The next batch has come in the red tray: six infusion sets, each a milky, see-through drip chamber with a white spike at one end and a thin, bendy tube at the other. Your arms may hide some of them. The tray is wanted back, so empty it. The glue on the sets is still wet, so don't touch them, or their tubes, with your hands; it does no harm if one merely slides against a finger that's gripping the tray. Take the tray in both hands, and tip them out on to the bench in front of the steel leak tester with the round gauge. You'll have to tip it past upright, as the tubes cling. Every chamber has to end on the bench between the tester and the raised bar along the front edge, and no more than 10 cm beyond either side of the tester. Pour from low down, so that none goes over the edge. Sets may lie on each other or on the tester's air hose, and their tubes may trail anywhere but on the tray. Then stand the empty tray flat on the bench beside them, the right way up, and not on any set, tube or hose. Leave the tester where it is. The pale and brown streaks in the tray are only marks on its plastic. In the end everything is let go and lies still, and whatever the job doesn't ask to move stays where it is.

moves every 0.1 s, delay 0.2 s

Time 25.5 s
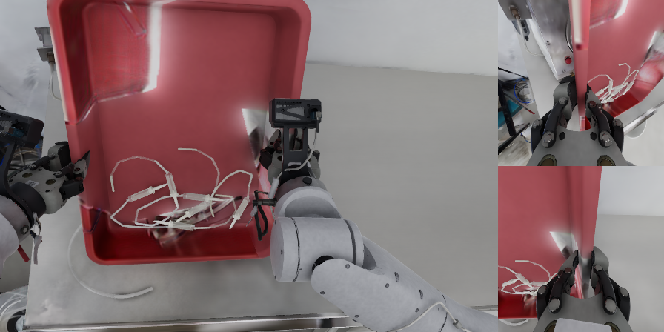C572 R536656309500552585600497502015e602648222 L457664299541552575591471470003e399656182

R489491493512500502490e485527481 L484491496513499500498
R495493492509500502490 L490492495510498500498
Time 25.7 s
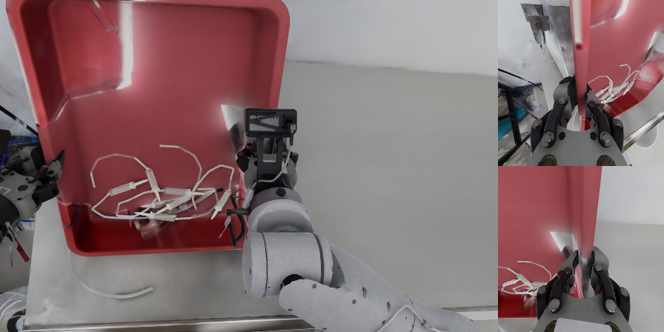C572 R530655308499543590600497502015e597655219 L451663298540544580591474468003e397655175

R501496496505501502490 L496493497506499500498
R502497499e497505495 L497494500
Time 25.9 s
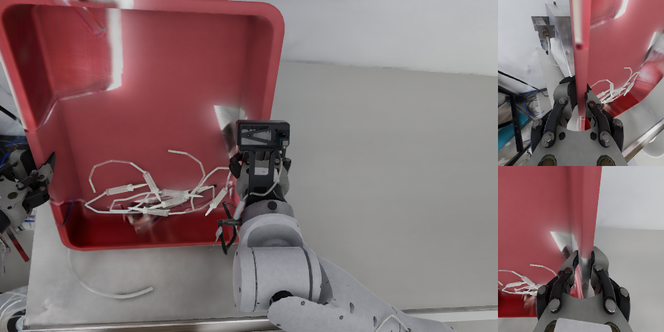C572 R528654306498537593600498503015e595658216 L449662297539539583592477467003e396655171

R503496501 L498494502
R503496502 L498493502
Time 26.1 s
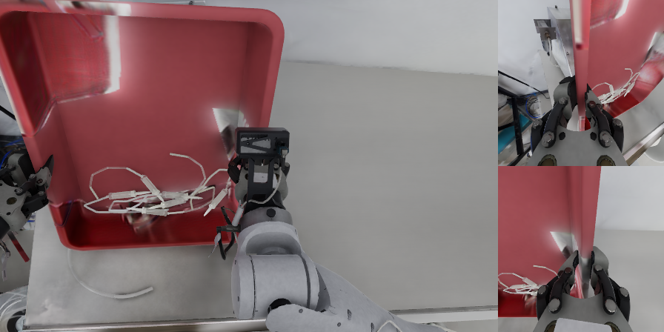C572 R528654305498536593600499503015e595660215 L449662296539538584592477467003e396655169

R503496502 L498493502
R503496502 L498493502
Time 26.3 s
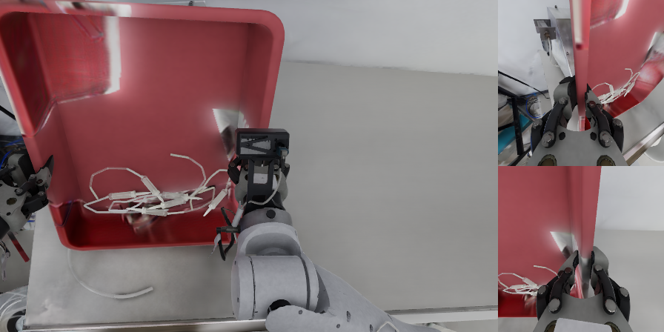C572 R528654305498536593600499503015e595660215 L449662296539538584592477467003e396655169

R503496502 L498493502
R503496502 L498493502
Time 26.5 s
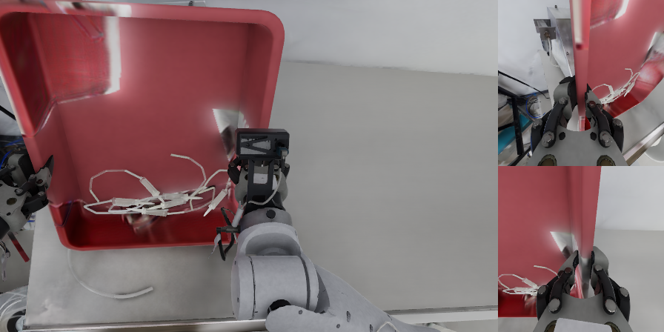C572 R528654305498536593600499503015e595660215 L449662296539538584592477467003e396655169

R503495503 L498493502
R503495503 L498493502
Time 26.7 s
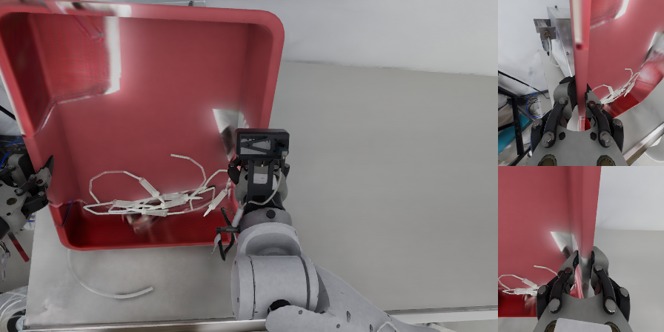C572 R528654305498536593600499503015e595660215 L449663296539538584592477467003e396655169

R503495502 L498493502
R503495502 L498493502
R503495502 L498493502
R503493498505501501490 L498491499507499500498
R504490493510501501490 L498489496512499500498
R504491487514501501490e497521468 L499490491514500500498
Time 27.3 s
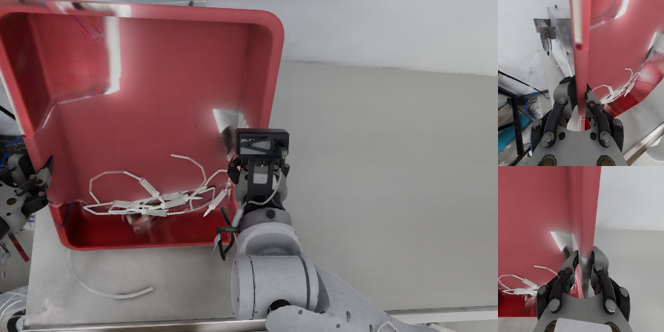C572 R528653305498534594600499503015e595661213 L449662296539535585592479467003e396655168

R504492483515501501490e494525460 L499491488515500500498
R505492480515501502490 L500491485516499500498
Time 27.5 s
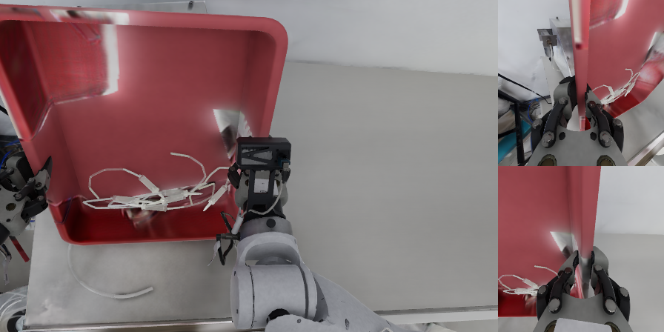C572 R528651303497524597600498503015e595664208 L449660294539527588592483464003e397655164

R505492478515501502490 L500491483516499499498
R505492476515501502490e497515458 L500491481516500499498
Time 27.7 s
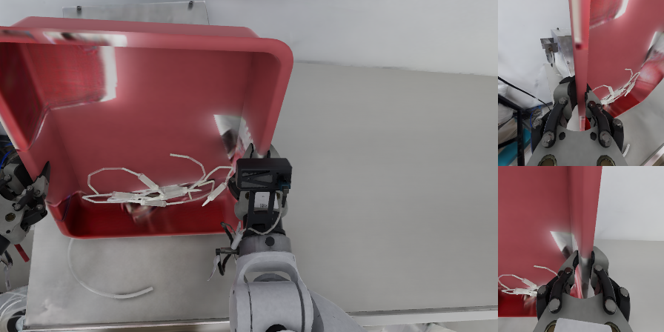C572 R528650299497513599600499503015e595668201 L449659291539517591592488463003e398655159

R504493474515501501490e493516453 L499491480515500499498
R505495473514501502490 L500492479515500500498
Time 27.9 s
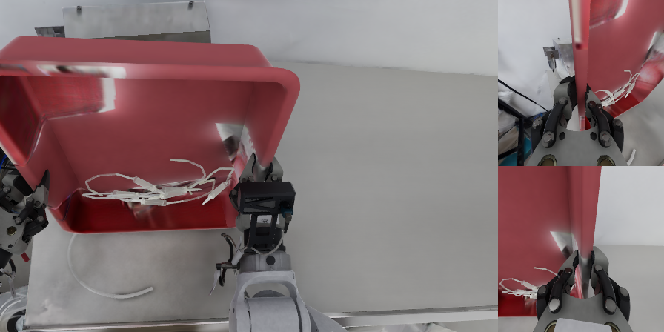C572 R529647294497500600600499503015e595670194 L449657288539507592592493462003e399655154

R505495473514501502490 L500493478516499499498
R505495474514501502490e493506458 L500493478516499499498e512503480
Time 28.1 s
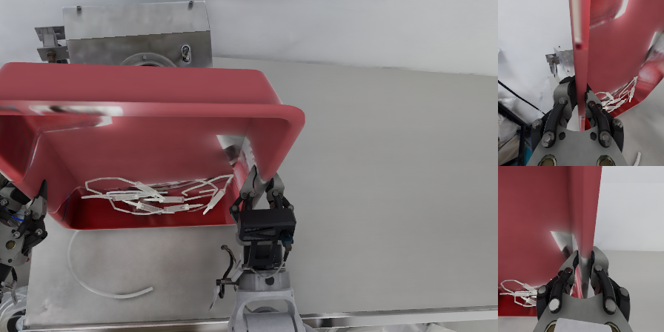C572 R529646288497489599600500503015e595672186 L450655283539497592592498461003e400655149

R505497475514501502490e487507456 L500494479515500499498
R506496476514502503490 L501491481515500500498
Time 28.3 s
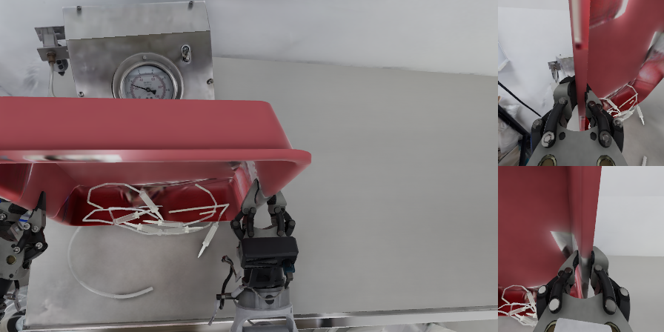C572 R529644283496478597600500504014e595673178 L450654279538486591592503462003e402655145

R506493477514501503490 L501489482515500499498
R506484482514501502490e486502475 L501480486515500499498
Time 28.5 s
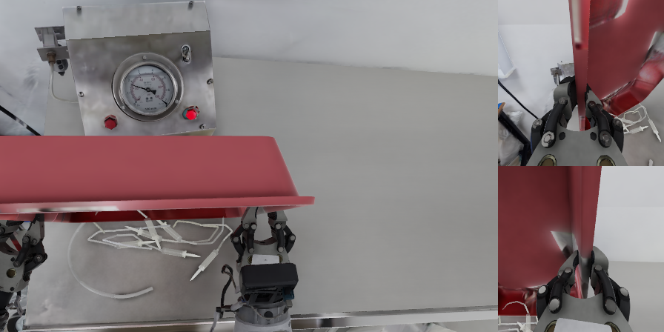C572 R530644278497467594600501504014e594674171 L450653275539477589592508462003e404655143

R506477487514501502490e480504477 L501474490515500499498
R507468498510502503490 L501463500512500500498
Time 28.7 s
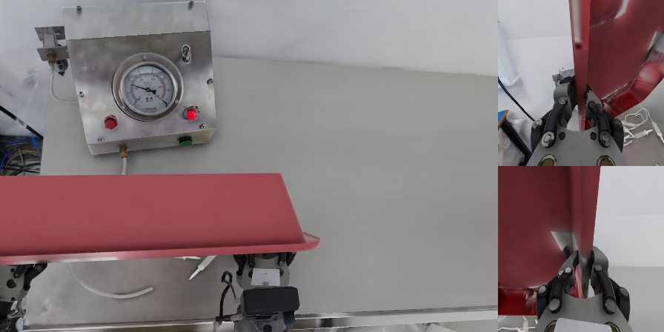C572 R530641274496457590600501505014e592674166 L450650272539468586592512463003e405656142

R506461509505502502490 L501458509507500499498
R506470508504502502490e487505506 L501467507505500499498
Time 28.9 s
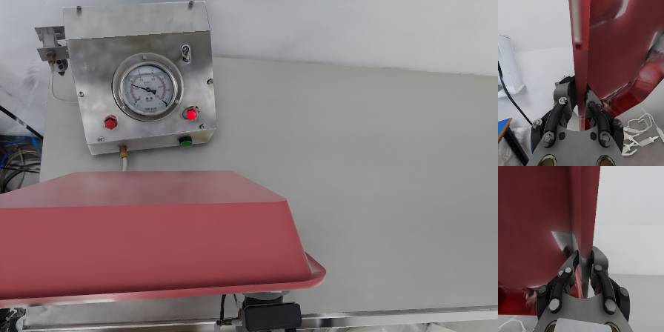C572 R530636272497451587600502505014e589675165 L450645271539462584592516464003e405656143

R506485503502501502490e488503498 L501482501504500499498
R506497502 L501494499
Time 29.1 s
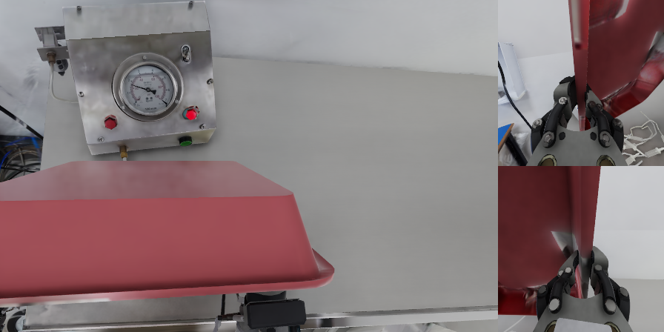C572 R530629274497448585600501505014e588676166 L450638273539459582592517465003e405657144

R505498501 L501495499
R505497501 L500494499
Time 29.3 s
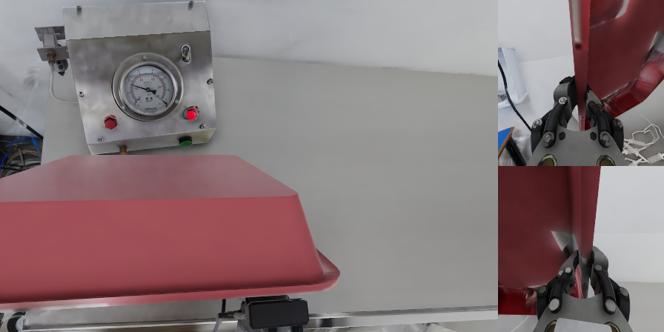C572 R530629274497449586600501505014e586676165 L450638273539459582592516465003e405657145

R505497501 L500494499
R505497501 L500495499
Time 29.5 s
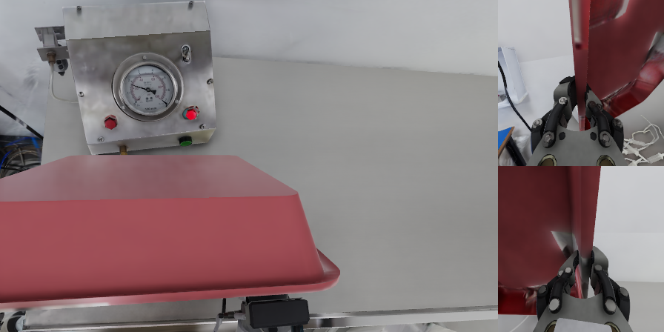C572 R530629274497449586600501504014e586676165 L450638273539459582592517465003e405657145

R504498501 L500496500
R503499501 L499498500
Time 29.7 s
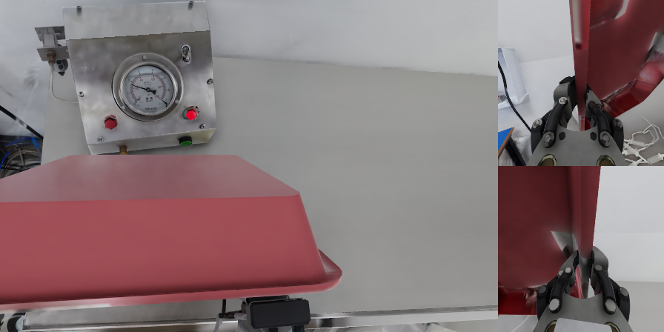C572 R531629274497449586600502504014e586676165 L451637273539458582592517465003e405657145

R503499501
R503500501
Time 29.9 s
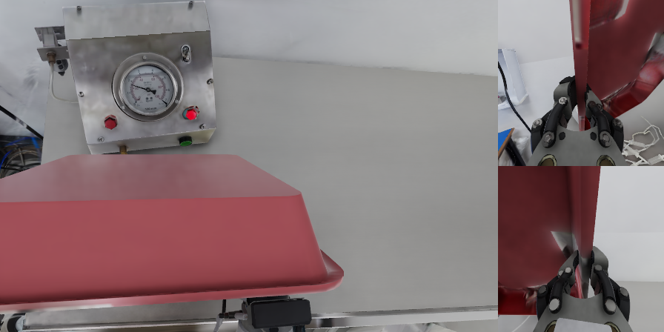C572 R531629274497449586600502504014e586676165 L451637273539458582592517465003e405657145

R503500501
R503499501
R503499501
R503499501
R503499501
R503499501
R503499501
R505496508496501500490 L501496506495500500498
R507492515491501500490 L504493511490500500498
R511486520488501500490e491503508 L508488515487501499498
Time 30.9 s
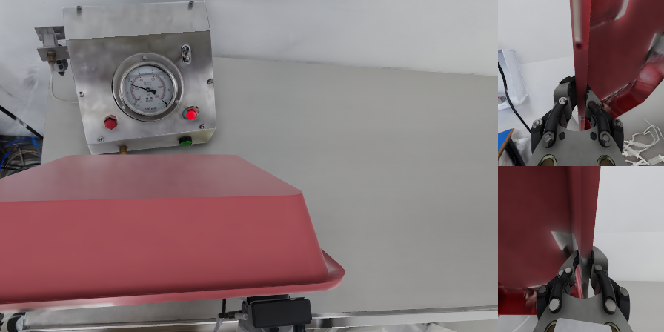C572 R531630276498452588600503504014e586676166 L451637274539461583592515464003e405657145

R515485523485501500490e488504513 L512488517484501499498
R522487525482502500490 L518489519482501499498
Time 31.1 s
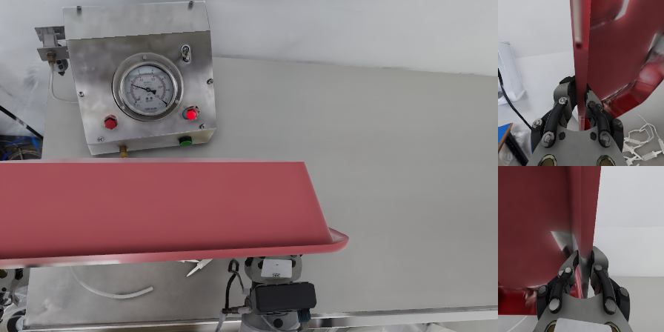C572 R532628280497461592600502504014e585677167 L452636277539470587592511463003e404657147

R525488526481502500490 L522489519480501499498
R530491524481502500490 L527492518480501499498
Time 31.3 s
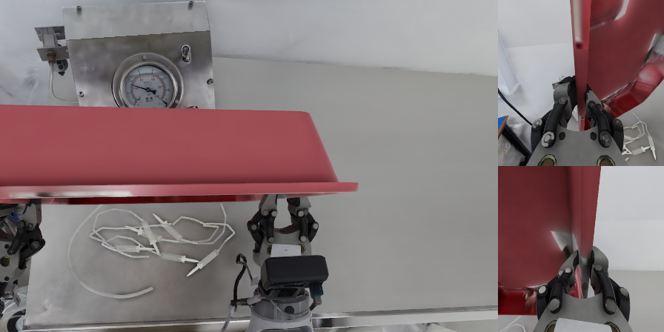C572 R535627285497476597600502504014e583677171 L455636282539482591592505462003e403657151

R533494523481502499490 L530495516480501499498
R537499521481502499490 L534500514480501499498
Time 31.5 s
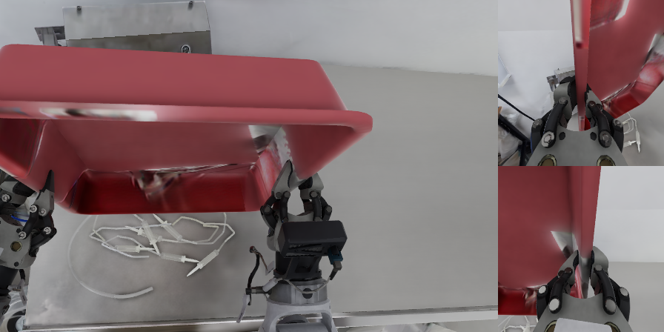C572 R540628290497492600600502503014e582678178 L460636286539497592592497461003e402659158

R540502519481503499490 L537502512480501499498
R544507515481503499490 L541506509480502499498
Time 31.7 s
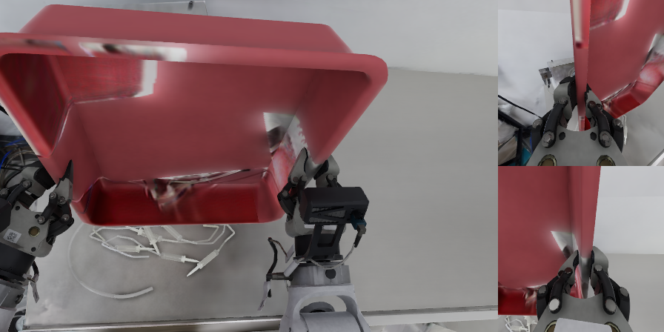C572 R546629295497508600600501503014e581677185 L466637289539512591592490462003e404661168

R547512513481502499490 L543509507480502499498
R552518509480502498490 L548514503479502499498e535504554
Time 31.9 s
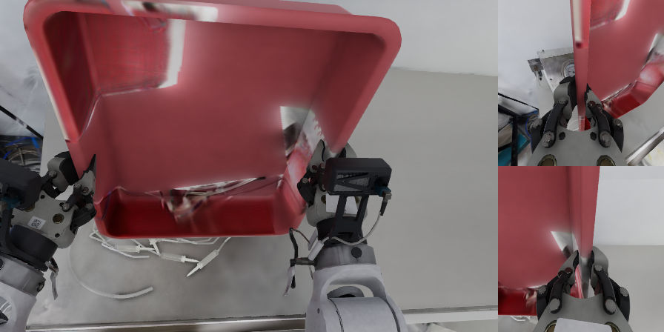C572 R553631298498523597600501502014e582675192 L474640291539526588592483464003e407662179

R556521506479503498490 L551515501479502500498e539501551
R559525503479503498490 L555519498480502500498
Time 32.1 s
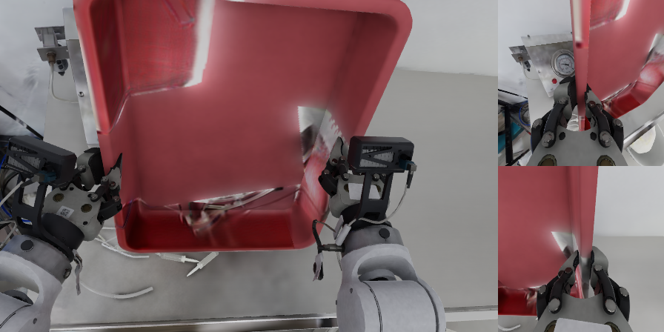C572 R562636299498538592600501502013e585673198 L483644292540539583591477467003e413663189

R561528500480503498490 L556520496481502500498
R564532497480502495490 L558523493481502500498
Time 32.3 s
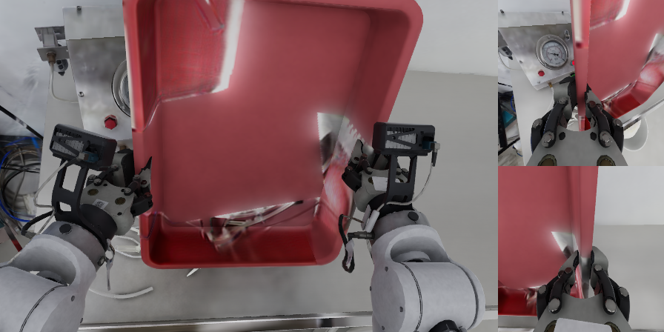C572 R572641300498552585600503500012e594668200 L493649292541552575591471471003e420663199

R565533496481502495490e556460485 L558524493481502500498
R563536497481502496490e539468488 L557526495483502500498
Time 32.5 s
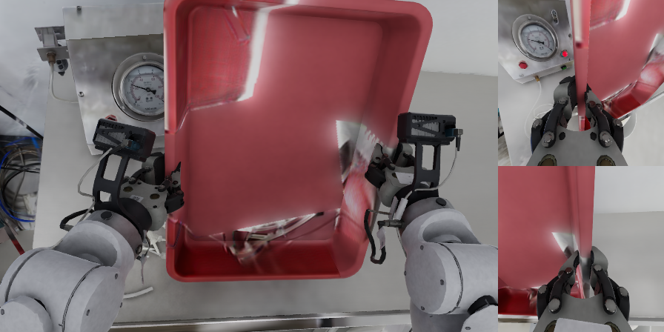C572 R583647300500564577600502499013e608661200 L504655291542562567591466475003e428662206

R561537497482502496490 L555528497483502500498
R557542498482501498490 L551532499483502500498
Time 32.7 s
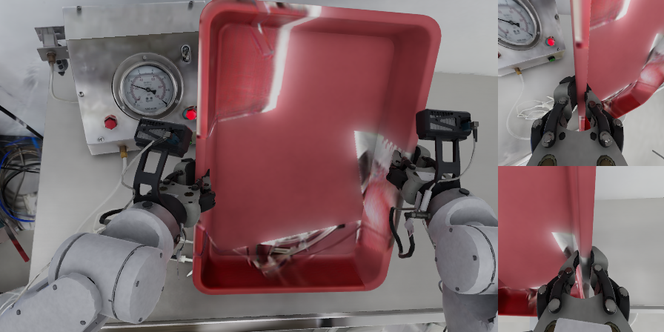C572 R595654300501573568600500499013e616654198 L515660291543570558590463478003e436660212

R553546500482501499490e516478502 L548535500483502501498
R545552501481502499490e513478508 L540541501482501501498
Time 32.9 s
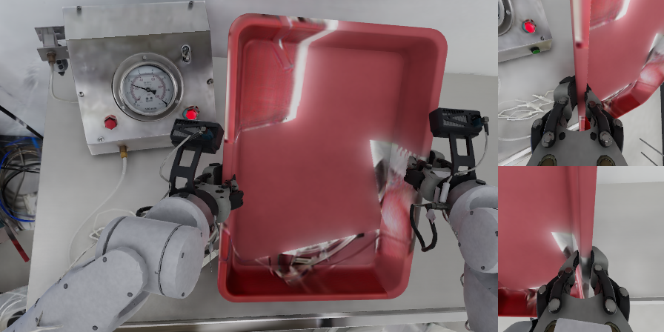C572 R605662300502581559600499499013e620650198 L526667291544576548590460482003e445658215

R540555500480501498490 L534545501482501500498
R530559500481500498490 L524549501482501500498
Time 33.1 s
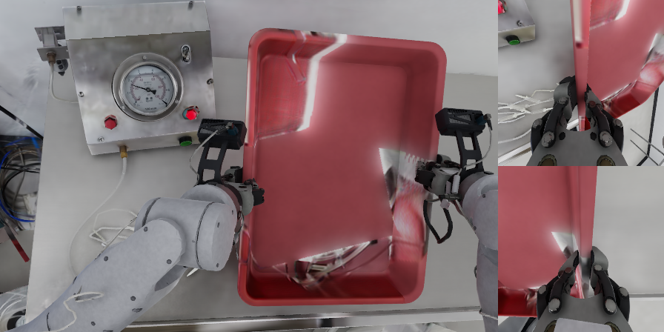C572 R614672301502588548600499498013e621647199 L534676291544581538590458487003e453656217

R522561499482501499490 L517551501483500501498
R514555498484500499490e493493521 L509546500485500501498e515486509
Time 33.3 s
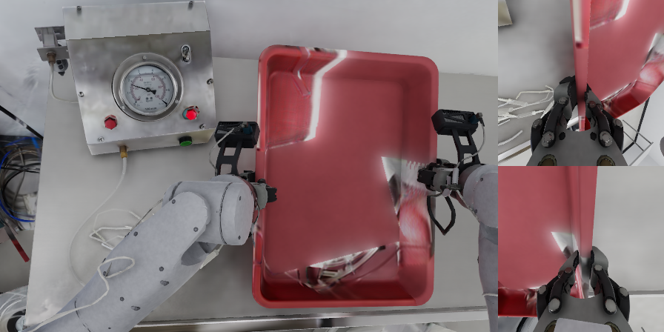C572 R619683301503593536600498498013e620646203 L540686292544585527589456491003e459654218

R510547497487500499490e495491519 L505540499487500501498e510486510
R507532497491500498490 L501526500492500501498
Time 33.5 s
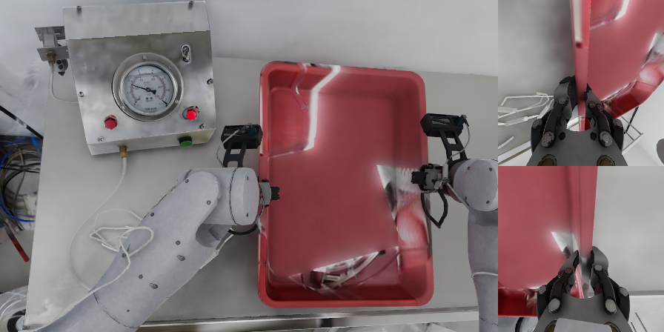C572 R622694301503597526600498498013e618645208 L542696291544588518589456497003e463652219

R506523497494500498490 L500518499495500500498
R505514498496499499490 L499510500
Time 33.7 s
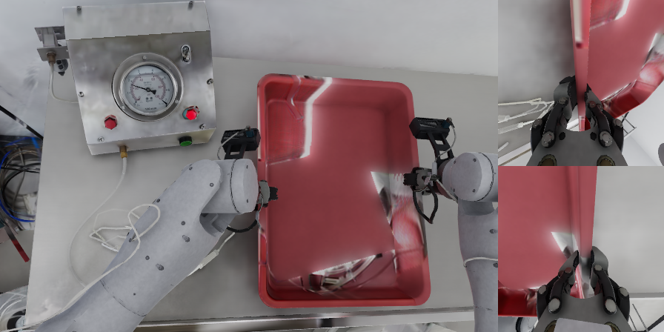C572 R622701301503598520600497497013e617644211 L542703291544589512590456499003e465650220

R505511497497499499490e503492503 L500507499498500500498
R505506497e505492500 L500504499e497495506
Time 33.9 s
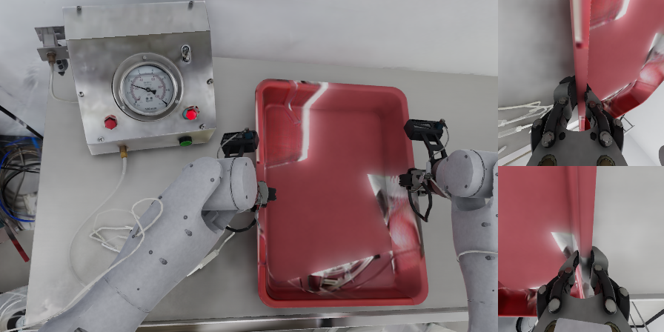C572 R622704301503598518600497498013e616644212 L542705291544589511589455500003e466649221

R506504496498499498490 L499503499e496496505
R503504496 L497503499
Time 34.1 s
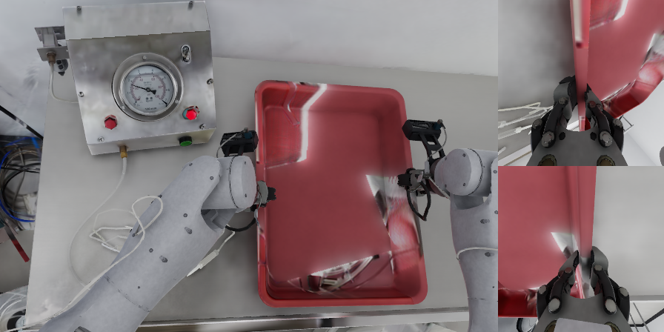C572 R623704302503598517600497497013e616643213 L543705292545589511589455501003e466648221

R503504496 L497503499
R503504496 L497503499
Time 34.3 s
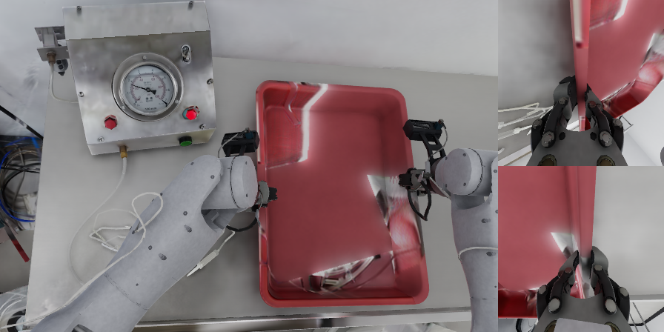C572 R623704302503598517600497497013e616643213 L543705292545589511589455500003e465648222

R503504496 L497503499
R503503496 L497503499
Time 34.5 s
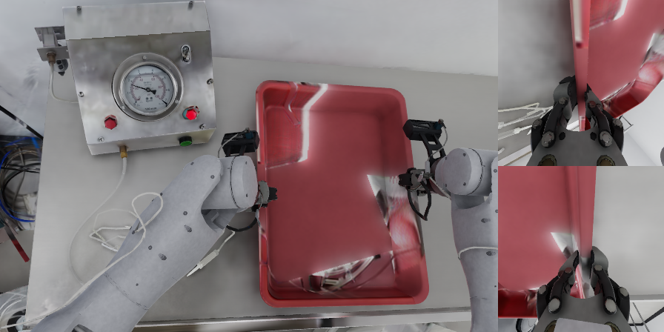C572 R623704302503598517600497498014e616643213 L543705292545589510589455500003e465648222

R502502497 L497503499
R502502497 L498503500
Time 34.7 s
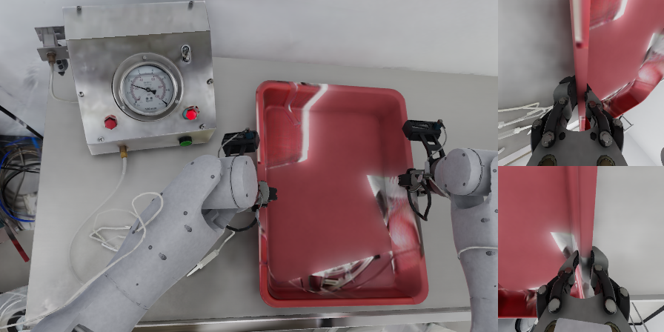C572 R623705302504599517600497498014e616643213 L543705291545589510589455500003e465648222

R502501498 L498502500
R502501498 L498503500
R502501498 L498503500
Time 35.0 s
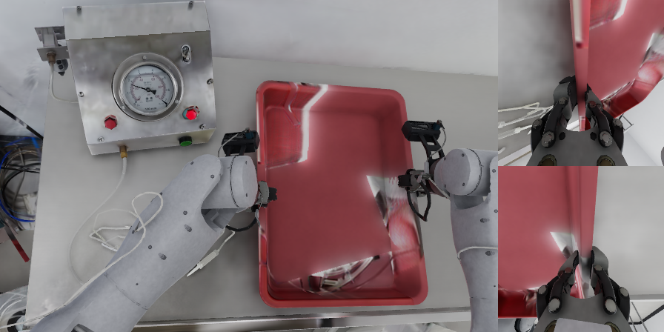C572 R623705301504599516600497498014e616643213 L543705291545589510589455500003e465648222

R502501498 L498503500
R502500499 L498503500
R502500499 L498503500
R502501499 L498503500
R502501499 L498503500
R502500499 L498503500
R502500499 L498503500
R502501499 L498503500
R502501499500500499526 L498503500499500501537
R502500499500500499526 L498503500499500501537
R500500499500501500521 L500501499500500500528
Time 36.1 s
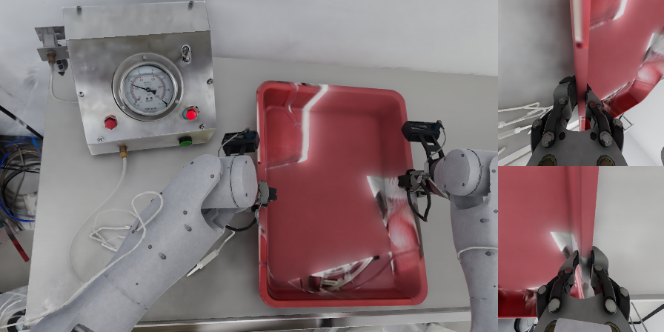C572 R623705301505599516600495499018e617643213 L542705292544589510590456500011e465648222

R495498503501500501505 L503497499500500499509
R495498503 L502499499
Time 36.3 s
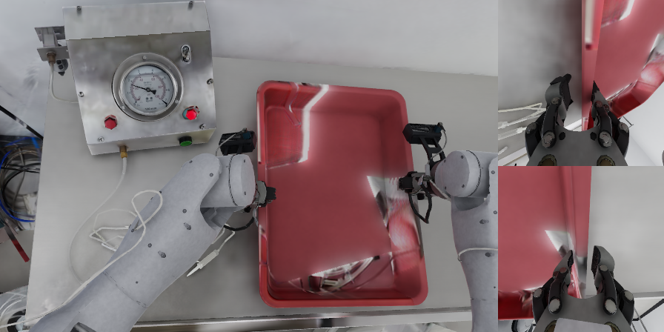C572 R625706300506599515600494498039e617643212 L542706292544589510590456500038e465648222

R496499502
R498499502 L501499499
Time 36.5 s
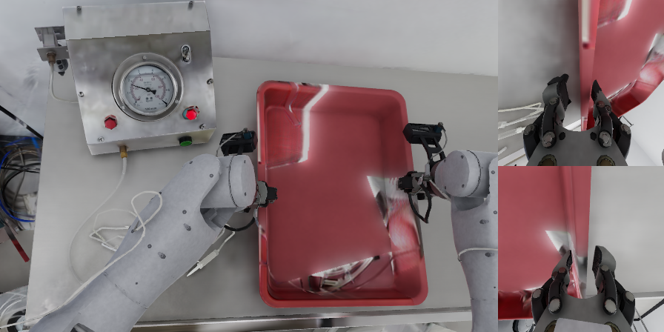C572 R624706300506599515600495498039e617643212 L542706291544589509590456501039e465648222

L502498499
R498488499502500501500 L496488499501500500500
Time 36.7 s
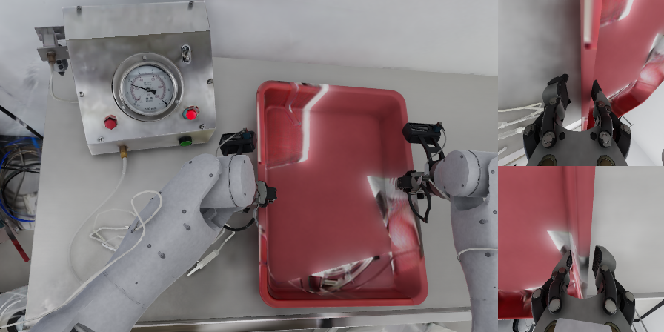C572 R624705300505599516600495499039e617643212 L542706291544589509590456501039e465648222

R498477497 L490479498502500500500
R498466495503500499533 L482470499505500500533
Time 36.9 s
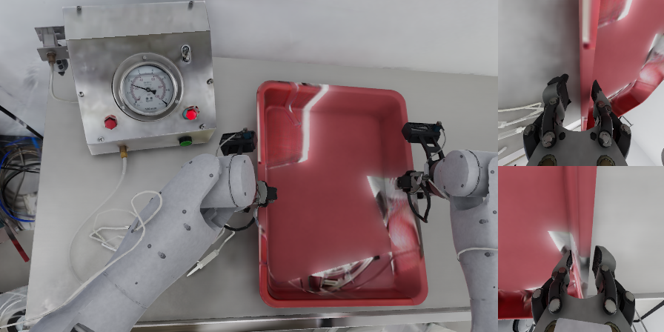C572 R623704301504599517600496499039e617642212 L542704291544589509590455501039e464648222

R495460494504501499533e519481486 L479466498505500500533
R491458495505500499522e520478486 L477462499505501500522e468499508
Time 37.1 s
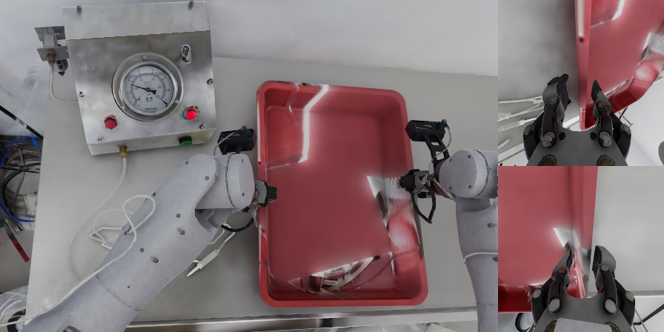C572 R622698300504598518600496498050e620640210 L539698290544589512590455500050e460650222

R493458495505499498506 L477462500505501500505e467495510
R489465497504499499500 L478468502506500501500
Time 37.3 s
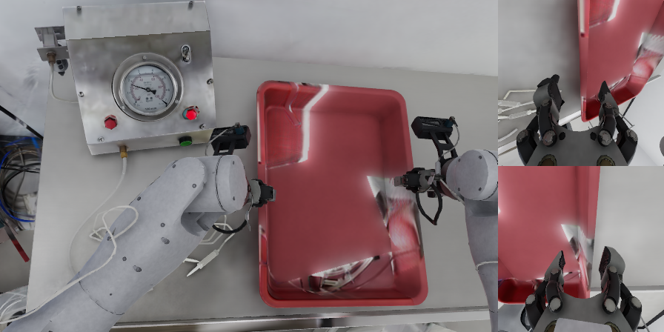C572 R620689299504598522600497498071e623637208 L535690289545588514589455499071e454650223

R488471499504500499500 L482473501505500501500
R493484500e506488498 L489486500
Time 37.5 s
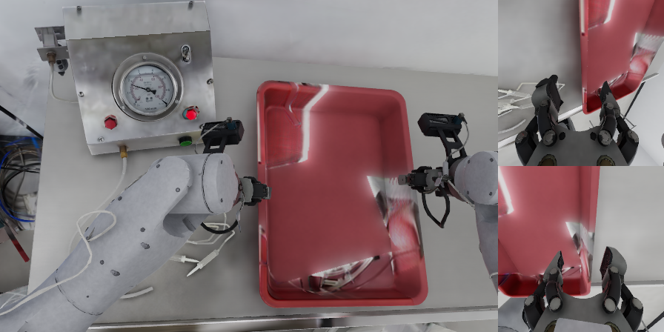C572 R617682298504597525600496498072e625634206 L530683290544588517589455497072e448649224

R499495499e504492499 L495495502
R503500499 L498501500
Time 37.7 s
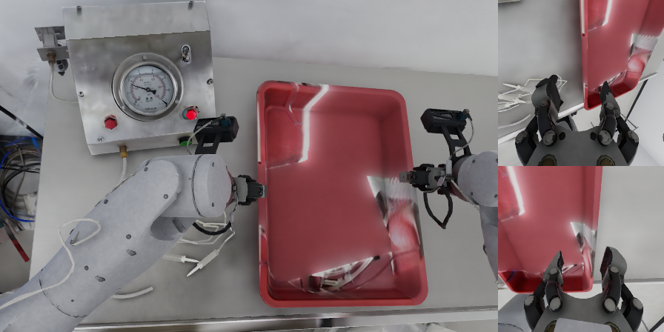C572 R615678298504596527600497498072e626633206 L528679289544588519590456496072e446649225

hold
hold
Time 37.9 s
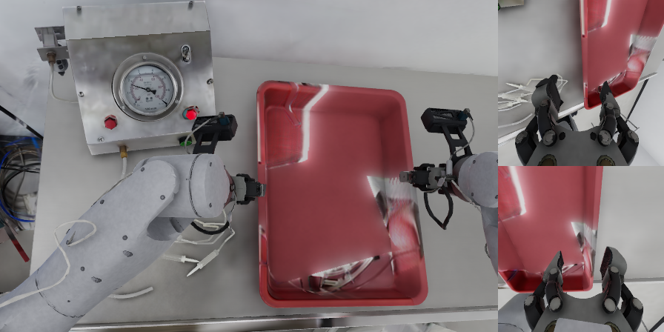C572 R615678298504596527600496498072e627632205 L528679289544588519590456496072e445648225

L499501500
L499501500
